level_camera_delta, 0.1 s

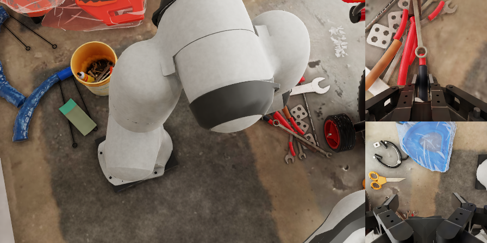R 367 752 -64, -1 100 -2, -92 -1 -40, 85. L 244 1045 298, 27 94 -22, -63 0 -78, 16. Camera 1072, 0 97 25, 100 0 0

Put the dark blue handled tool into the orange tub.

L482496478500500500484
